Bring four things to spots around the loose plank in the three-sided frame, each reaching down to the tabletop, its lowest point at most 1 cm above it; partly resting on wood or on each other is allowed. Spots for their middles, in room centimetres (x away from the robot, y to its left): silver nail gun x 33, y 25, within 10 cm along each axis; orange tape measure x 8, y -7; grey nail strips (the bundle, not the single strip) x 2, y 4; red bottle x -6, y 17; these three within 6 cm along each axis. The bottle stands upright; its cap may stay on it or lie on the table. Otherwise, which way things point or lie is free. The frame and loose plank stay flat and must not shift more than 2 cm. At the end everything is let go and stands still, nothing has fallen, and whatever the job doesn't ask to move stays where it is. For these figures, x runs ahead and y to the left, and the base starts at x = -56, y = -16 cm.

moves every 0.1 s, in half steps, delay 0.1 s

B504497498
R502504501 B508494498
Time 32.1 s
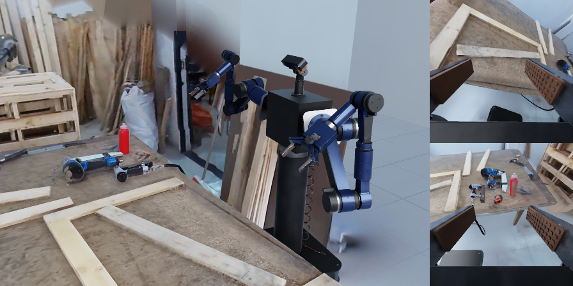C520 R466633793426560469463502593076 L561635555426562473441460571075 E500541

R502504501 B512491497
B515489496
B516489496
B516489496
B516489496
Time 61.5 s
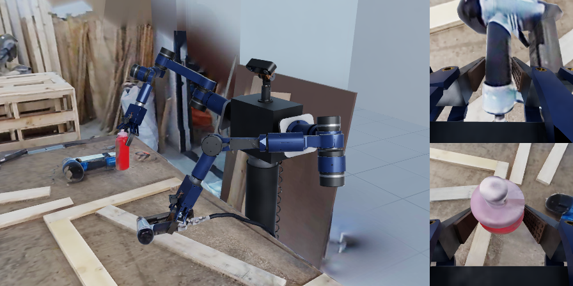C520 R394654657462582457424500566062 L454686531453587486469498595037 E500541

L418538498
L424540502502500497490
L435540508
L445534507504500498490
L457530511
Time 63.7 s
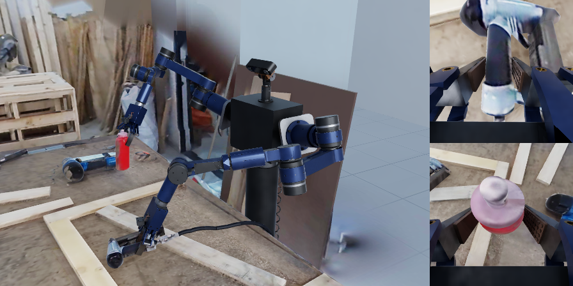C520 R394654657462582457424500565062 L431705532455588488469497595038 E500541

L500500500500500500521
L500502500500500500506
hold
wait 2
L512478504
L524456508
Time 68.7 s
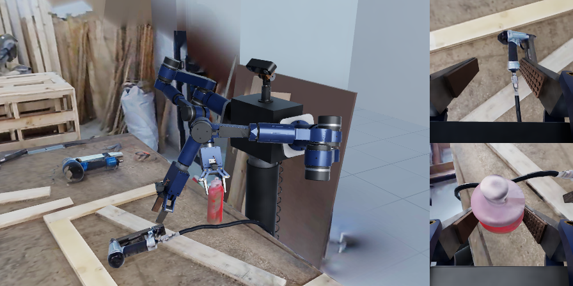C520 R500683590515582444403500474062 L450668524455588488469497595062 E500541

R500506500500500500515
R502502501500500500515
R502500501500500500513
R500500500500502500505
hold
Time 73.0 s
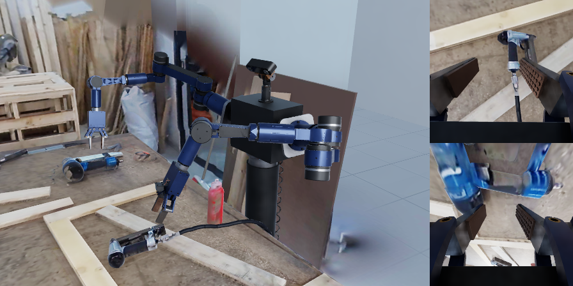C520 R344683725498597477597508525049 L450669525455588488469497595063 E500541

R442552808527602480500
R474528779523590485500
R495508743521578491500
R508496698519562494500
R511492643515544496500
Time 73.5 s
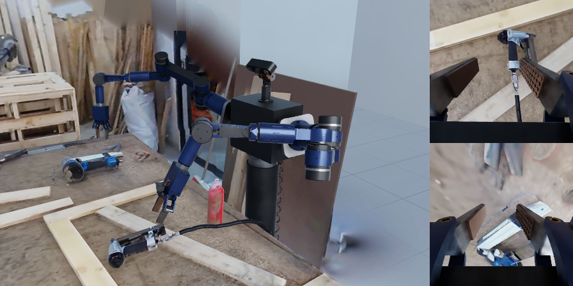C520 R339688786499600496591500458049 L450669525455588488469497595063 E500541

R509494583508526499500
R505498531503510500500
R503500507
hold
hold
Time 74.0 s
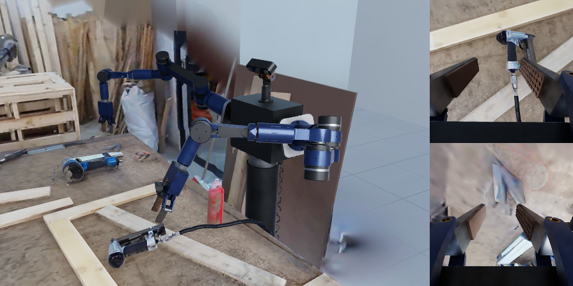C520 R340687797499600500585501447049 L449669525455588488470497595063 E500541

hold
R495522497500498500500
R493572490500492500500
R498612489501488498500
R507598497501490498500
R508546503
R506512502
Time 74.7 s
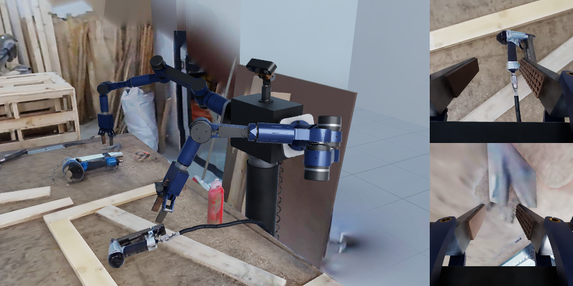C520 R340706795500600500589500454049 L449669525455588488470497595063 E500541

hold
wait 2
R499508502500502500500
R498516503
R499520504501504498500
R499522504
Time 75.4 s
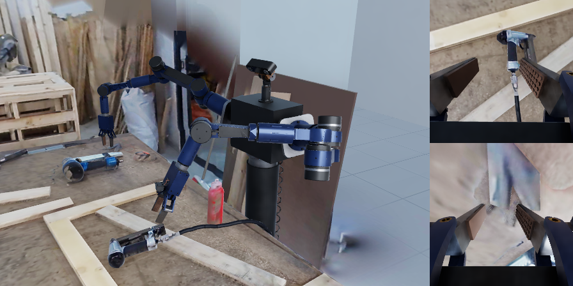C520 R339708796499600500588501452049 L449669525455588488470497595063 E500541

R499518502
R500514500
R502510501
R502508501
R500506500
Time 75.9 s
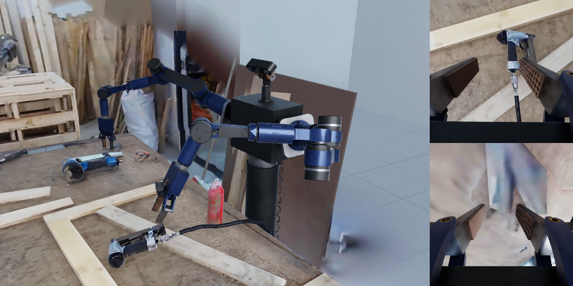C520 R339711796500600501587501451049 L449669525455588488470497595063 E500541

R500506500
R500504500500500500476
R500502500500500500476
R500500500500500500485
R500500500500500500488
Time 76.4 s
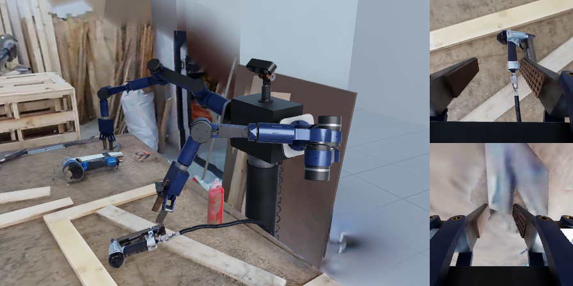C520 R339712796500600501587501451038 L449669525455588488470497595063 E500541

R500500500500500500488
R500500500500500500488
R502474497
R502446497
R508424486499492502490
R516412474499482502490
R520408468499478502490
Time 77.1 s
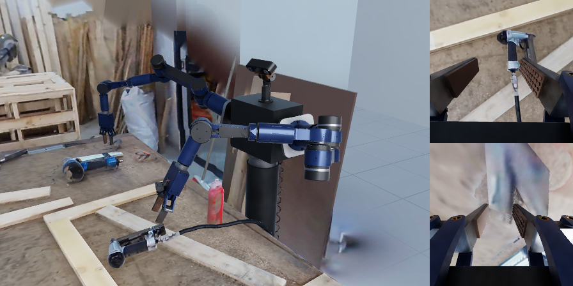C520 R342698793500600501590500457038 L449669525455588488470497595063 E500541

R523408465499478502490
R521408463499480502490
R521410463499480502490
R522410462499478502490
R522410462499478502490
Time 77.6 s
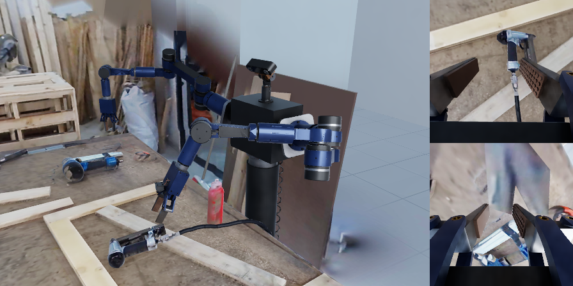C520 R349675785501600501597500476038 L449669525455588488470497595063 E500541

R517424466497482500490
R514438470496484502490
R506466485499492502490
R499490494
hold
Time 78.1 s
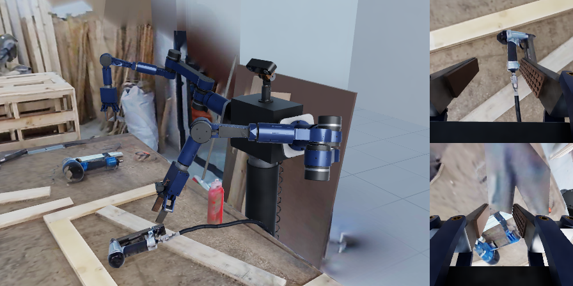C520 R352662779500600500599500487038 L449669525455588488470497595063 E500541

hold
hold
R499500494500496500490
R495502479502488501490
R490504456502478501490
R487506432502468501490
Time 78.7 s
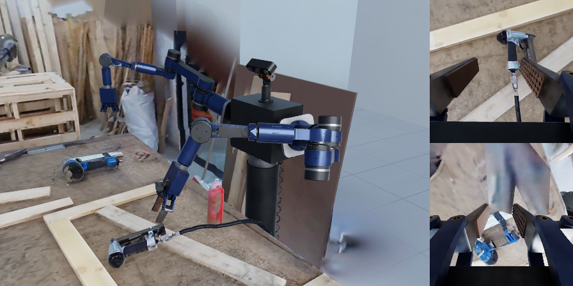C520 R351663774499600501600501498038 L449669525455588488470497595063 E500541

R485508411503458502490
R487510390503448502490
R491512371503440502490
R498514354503434502490
R509518339503426502490
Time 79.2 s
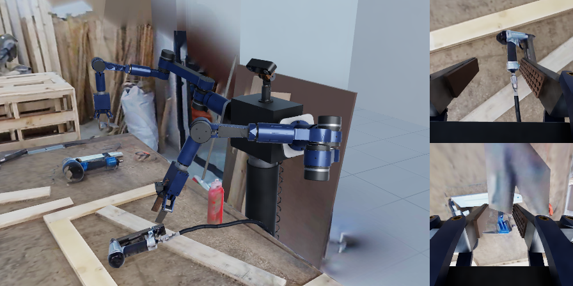C520 R348665745496600503590502544038 L449669525455588488470497595063 E500541

R522522327505420503490
R538526319506416502490
R556530314504412501490
R574536310504408501490
R592540312507406500490
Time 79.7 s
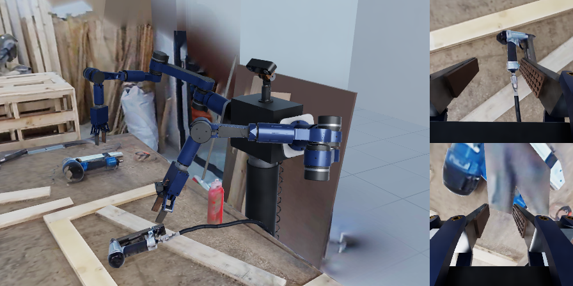C520 R359672698492600502530500595038 L449669525455588488470497595063 E500541

R611542319506406499490
R630544327506404499490
R644546342506404499490
R656550356506406499490
R667550373504408498490
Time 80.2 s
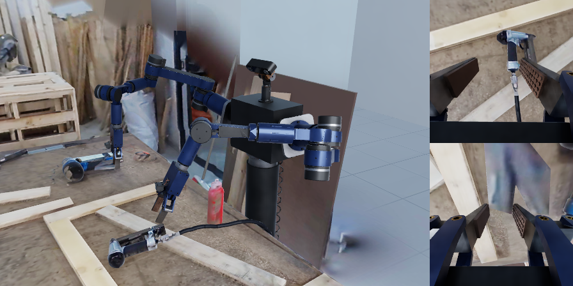C520 R398685650492600499437495577038 L450669525455588488470497595063 E500541

R674550391505410496490
R674550411505416496490
R672550428505420496490
R666546447505424496490
R657542462503430495490
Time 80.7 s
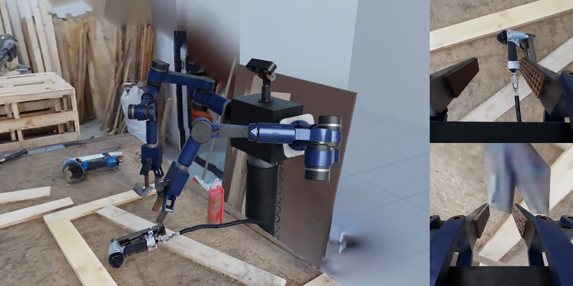C520 R438697631495600499402496518038 L450669525455588488469497595063 E500541

R643538475502438497490
R626534485502446497490
R608528494502454497490
R584522499502466497490
R562516500501474498490
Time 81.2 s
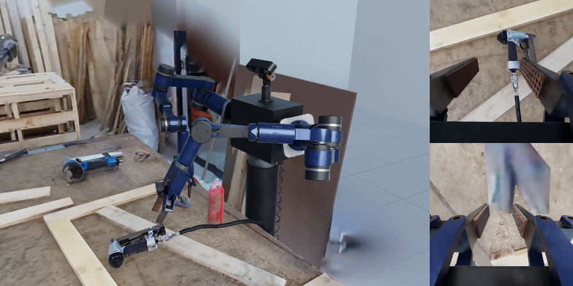C520 R469705627499600500404499471038 L450669525455588488469497595063 E500541

R536510501501486498490
R513504502
hold
hold
hold
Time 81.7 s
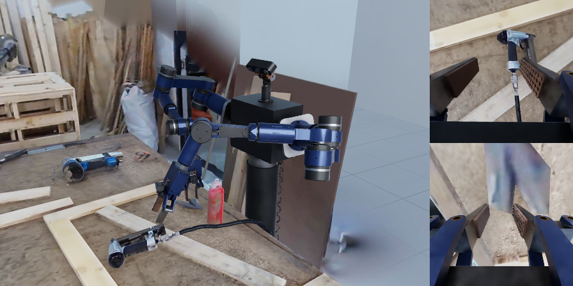C520 R474706627500600500406500465038 L450669525455588488469497595063 E500541

hold
R501508498499498502490
R501518498
R501520498
R500520500
R500516500
R500512500
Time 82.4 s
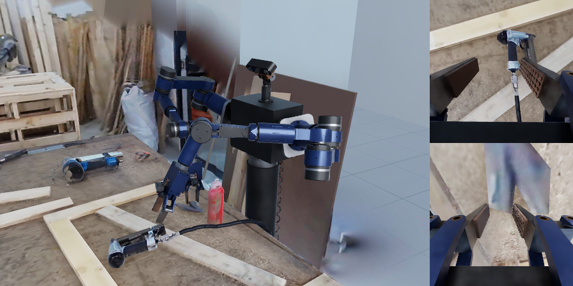C520 R474710626499600499407499464038 L450669525455588488469497595063 E500541

R500506500498500499514
R500502500498500499513
R499502502500500500511
hold
hold
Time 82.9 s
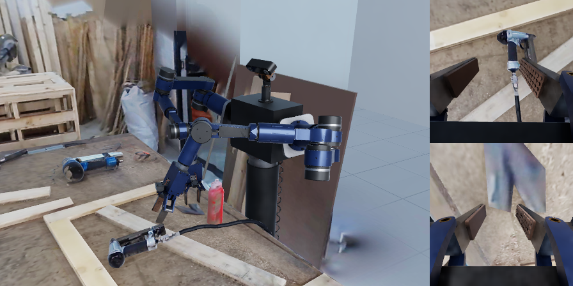C520 R474711626499600499407499464049 L450669525455588488469497595063 E500541

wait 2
R495472511500506500500
R488442521501510498500
R470430545500518497507
R458432569498528496507
R451430575498532496509
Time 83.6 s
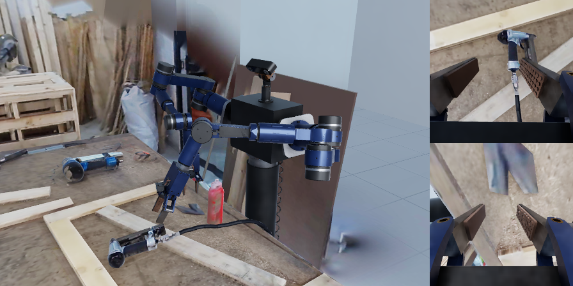C520 R468697638502600499402502480055 L450669525455588488469497595063 E500541

R450430577498532496505
R452432577498530496508
R452432577500530497506
R452432577501532496509
R452432577499532494506
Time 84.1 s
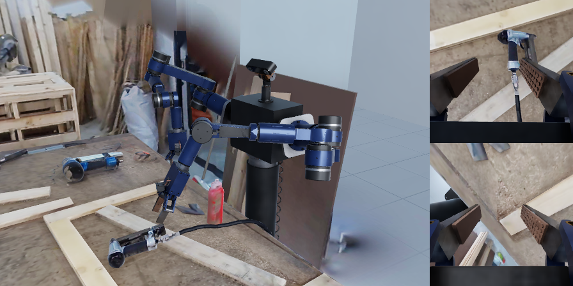C520 R456679659506600498401506509066 L450669525455588488469497595063 E500541

R452432577498532496508
R452432577498532496506
R459442564498526496507
R466450554497522498505
R482472529498512499500
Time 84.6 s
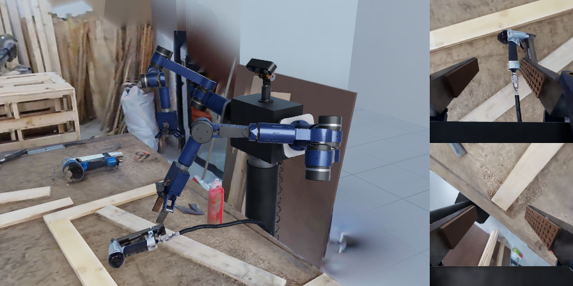C520 R447665675508600495406509532074 L450669525455588488469497595063 E500541

R494492505
hold
hold
hold
R495502504500504500500
R476508513498510499500
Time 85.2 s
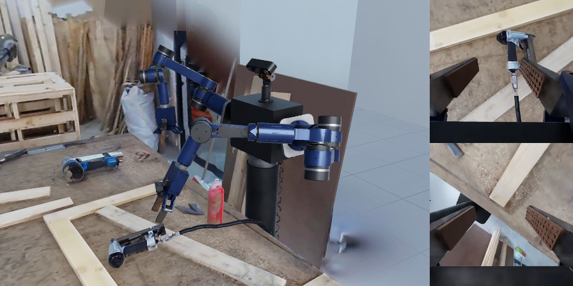C520 R445664677508600494407509535074 L449669525455588488470497595063 E500541

R451518527498520496500
R429528545497530493500
R413536563497538493500
R402546585499546494500
R402552607501550496500
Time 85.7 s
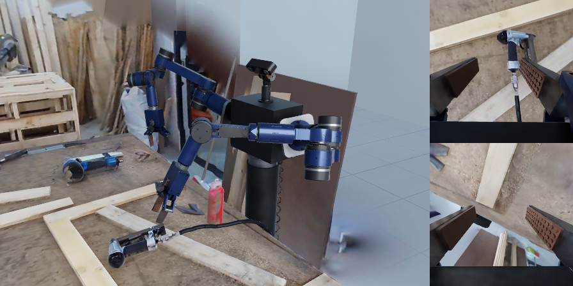C520 R427672690510599490420514559074 L450669525455588488469497595063 E500541

R404554628503554500500
R411556645506554502500
R423552659509554501500
R441546664510552503500
R458536662512548504500
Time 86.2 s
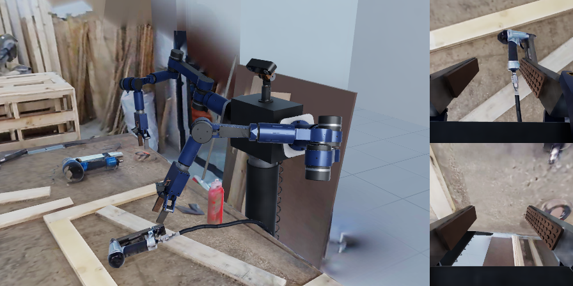C520 R405685727504600492457509590074 L450669525455588488469497595063 E500541

R471526649511542505500
R483518626511534505500
R493512596509526504500
R498506558506514502500
R501502523
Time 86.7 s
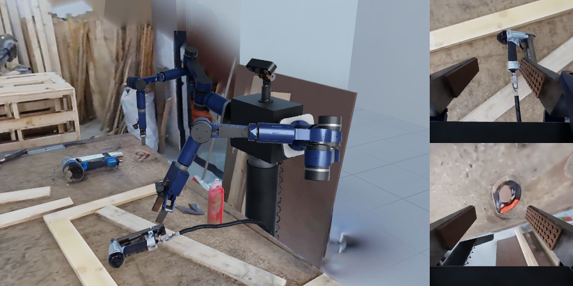C520 R401690757499600500483500599074 L449669525455588488470497595063 E500541

hold
hold
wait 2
R497516500
R494550501500504500500
R501576506500506500500
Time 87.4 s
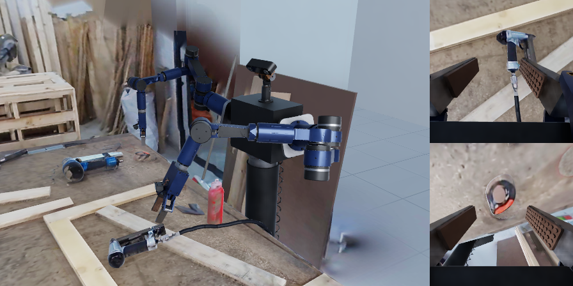C520 R399694757498600500485500599074 L449669525455588488470497595063 E500541

R507564510
R507530510
R500506503
hold
hold
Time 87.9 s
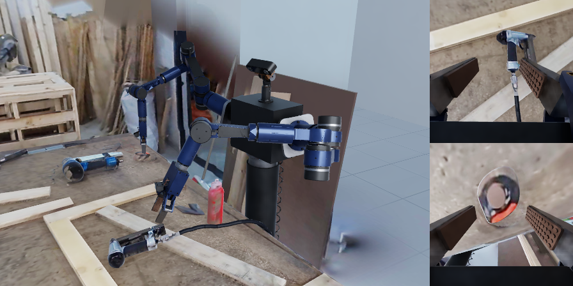C520 R400702758499600500486500599074 L449669525455588488470497595063 E500541

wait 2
R501510498498504499500
R504518498500506497500
R504522501
R504522498500504500500
R504522501
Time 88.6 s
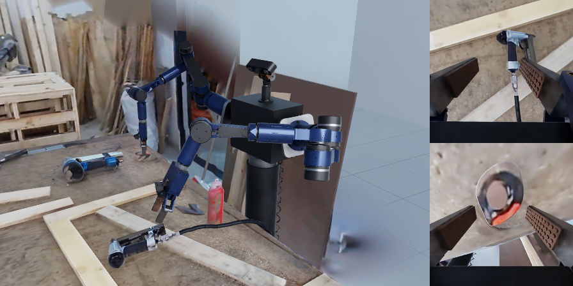C520 R400707757499600499490501599074 L449669525455588488470497595063 E500541

R503522502
R502522501
R502522501
R502518501
R502516501
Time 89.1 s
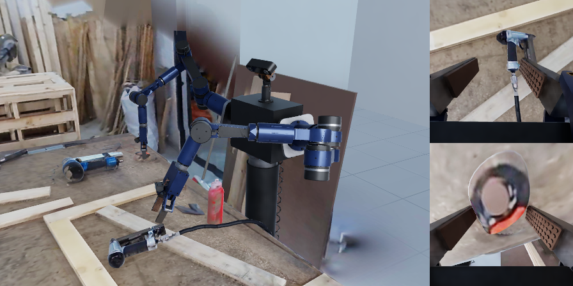C520 R401711757499600499490500599075 L449669525455588488470497595063 E500541

R500508500501500498471
R500502500501500498471
R498500499500500500479
R500502500500500500479
R500500500500500500479
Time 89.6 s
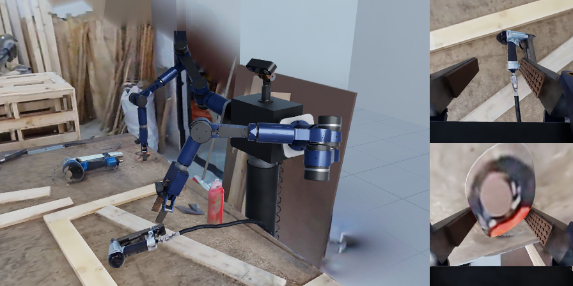C520 R402712757501600500490500599068 L449669525455588488470497595063 E500541

R502472497
R503446492
R507434463499490502490
R515432437499480502490
R521434422498476503490
R522436417498476503490
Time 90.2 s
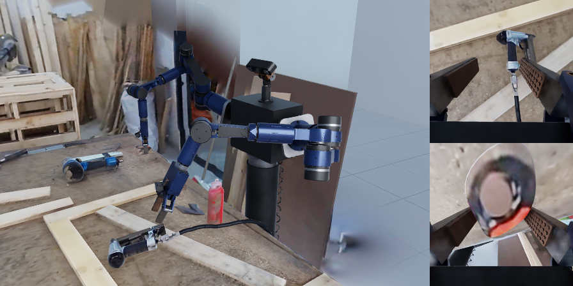C520 R405697747500600500479500598068 L449669525455588488470497595063 E500541

R524438419497476500490
R525438417497476500490
R524438419499476502490
R524438419499474502490
R526438418499474502490
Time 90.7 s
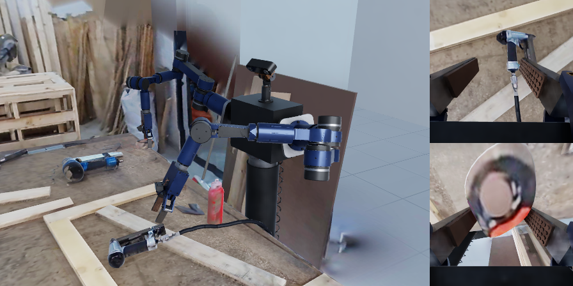C520 R412681727500600500459500591068 L449669525455588488470497595063 E500541

R526438418499476502490
R527440421500476500490
R527440421500476500490
R523448433499480502490
R519458445499484502490
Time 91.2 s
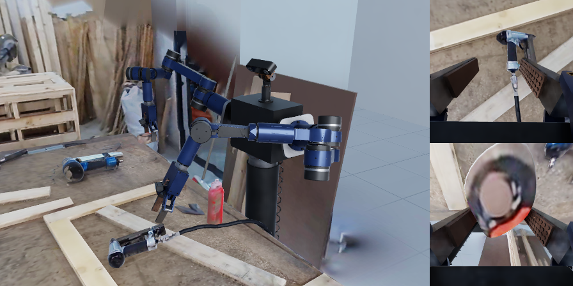C520 R419666707500600500441500580068 L449669525455588488470497595063 E500541

R510478468500492500490
R503494490
hold
hold
hold
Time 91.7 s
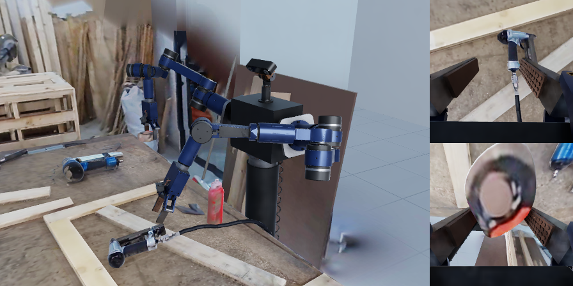C520 R420663703500600500438500578068 L450669525455588488469497595063 E500541

R499502494500498500490
R496508478500492500490
R493516455502486501490
R493526434503482502490
R497536414503476502490
R503548399503470502490
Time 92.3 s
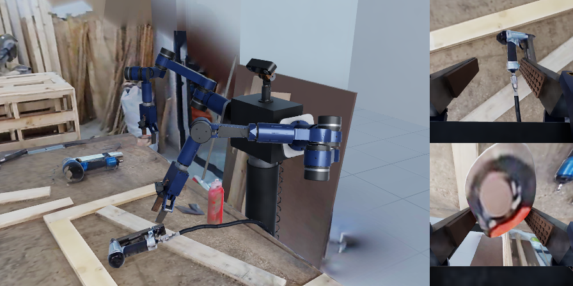C520 R419667689498600500428499569068 L449669525455588488470497595063 E500541

R516562388503466502490
R529572380502466501490
R543580381502464501490
R555588385501464498490
R566590393502464497490
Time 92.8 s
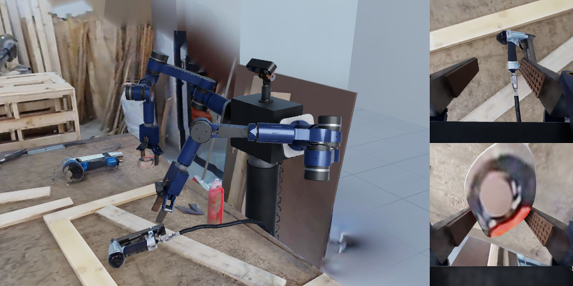C520 R426686658497600500410497543068 L449669525455588488470497595063 E500541

R574588406501466498490
R577580420500472497490
R568568438500476497490
R553552457500482497490
R535530476500490497490
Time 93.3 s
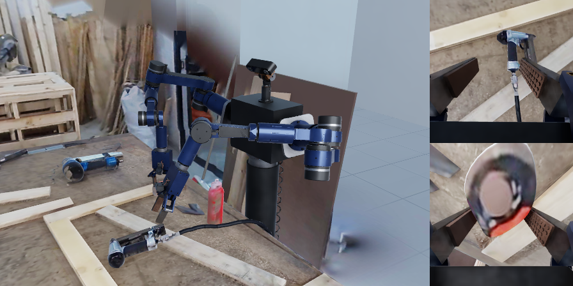C520 R444705638499600499402499519068 L450669525455588488469497595063 E500541

R516512492
R501504498
R498500499
hold
hold
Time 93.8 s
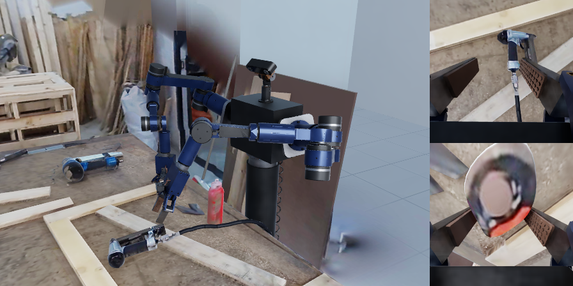C520 R445707637500600500402500518068 L450669525455588488469497595063 E500541

hold
R500510500
R502518501
R502520501
R500522500
R500516500
R502512501
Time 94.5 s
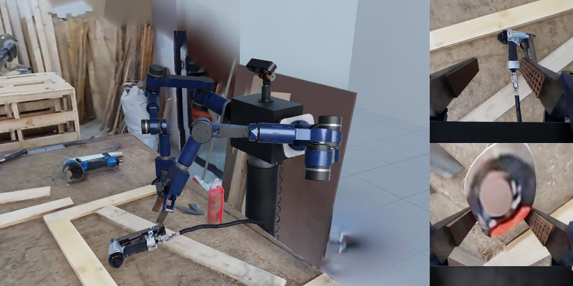C520 R445711637500600499402500518068 L450669525455588488469497595063 E500541

R500506500502500501514
R500502500502500501509
R500500500500500500508
hold
hold
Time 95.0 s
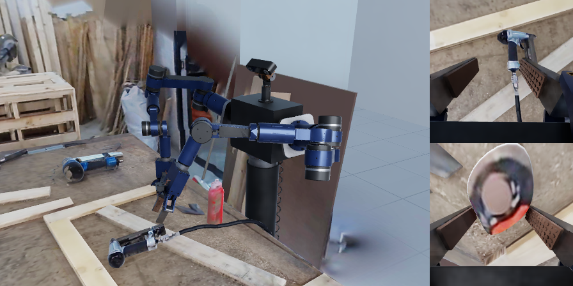C520 R445712637499600500402499518074 L450669525455588488469497595063 E500541

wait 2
R499472502
R500444503
R500420514
R501408530
R498406540
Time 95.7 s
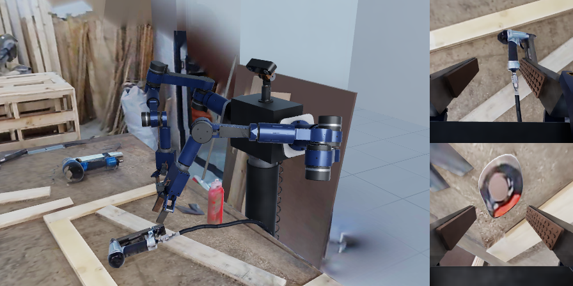C520 R446697641500600500402500518074 L450669525455588488469497595063 E500541

R499410546
R498424540
R497436535
R499466519
R499490504
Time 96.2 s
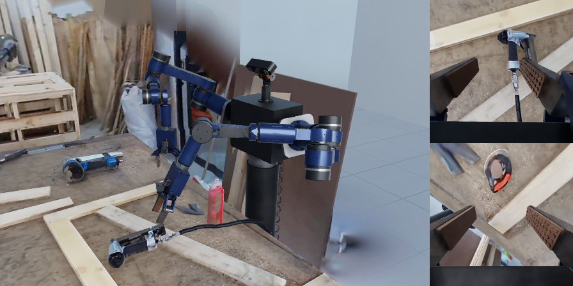C520 R445679650499600499402499518074 L450669525455588488469497595063 E500541

hold
hold
hold
hold
hold
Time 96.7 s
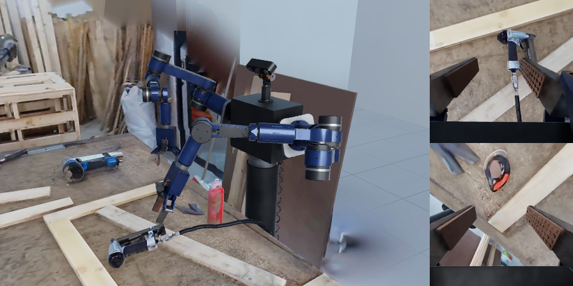C520 R445679651499600500402499518074 L450669525455588488469497595063 E500541

hold
hold
hold
hold
hold
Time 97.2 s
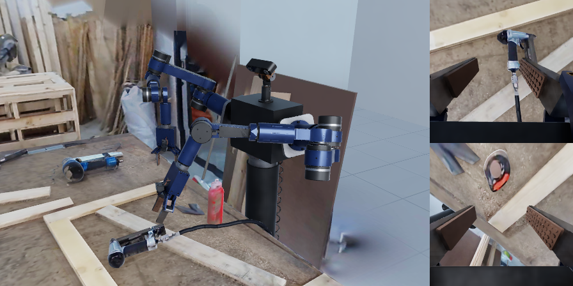C520 R445679651499600500402499518074 L450669525455588488469497595063 E500541

hold
hold
hold
hold
hold
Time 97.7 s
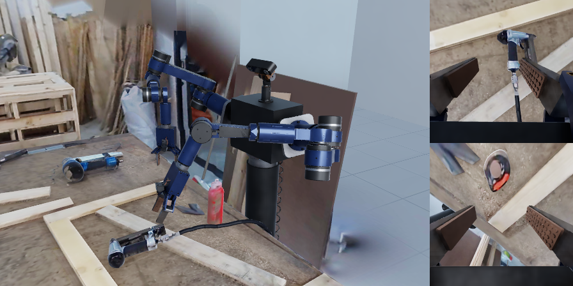C520 R445679651499600500402499518074 L450669525455588488469497595063 E500541

done
